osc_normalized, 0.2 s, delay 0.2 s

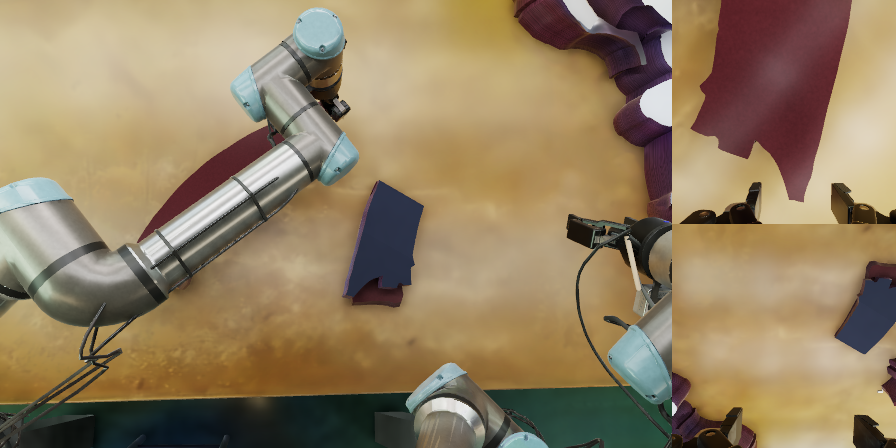R 375 -524 418, 48 1 -88, 0 100 2, 87. L 683 -141 131, 12 -14 -98, 76 65 0, 59. Camera 147 -1 1236, 25 -15 -96, 0 -99 15

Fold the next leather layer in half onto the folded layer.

[0.000, 0.000, 0.000, 0.000, 0.000, 0.000, -1.00, 0.002, -0.001, -0.062, 0.015, 0.012, 0.000, -0.36]
